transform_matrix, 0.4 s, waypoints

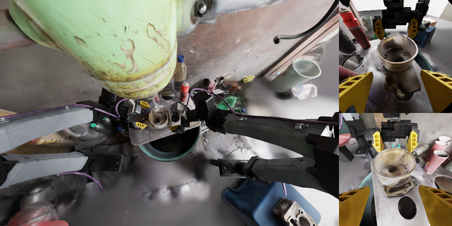R 225 -5 93, 2 89 -46, 100 -3 -2, 93. L 233 127 96, -3 -89 -45, -100 3 2, 93. Camera 64 -13 569, 37 4 -93, 4 -100 -3
right matrix: 0.028 0.999 0.016 0.225 0.455 -0.027 0.890 -0.005 0.890 -0.017 -0.456 0.093; gripper: 0.093
left matrix: 0.003 -0.999 -0.032 0.233 -0.451 0.027 -0.892 0.127 0.892 0.017 -0.451 0.096; gripper: 0.093

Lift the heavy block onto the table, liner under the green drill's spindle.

done
